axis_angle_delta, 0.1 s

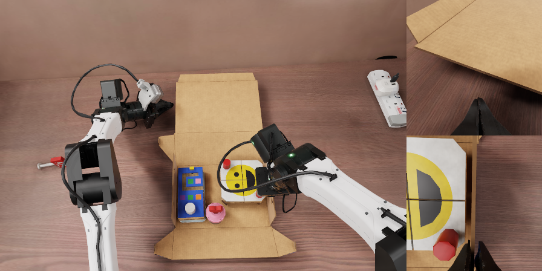R 306 -120 90, 21 -2 -98, -2 -100 1, 3. L 605 146 32, 36 -86 -35, -92 -39 0, 0. Camera 10 55 898, 49 -1 -87, -4 -100 -1

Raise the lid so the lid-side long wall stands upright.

right position: 0.1 0.1 0.0; rotation: -0.08 0.58 -0.81 0.3; gripper: 0.0
left position: -0.2 -4.3 0.7; rotation: -0.33 0.06 -0.94 3.5
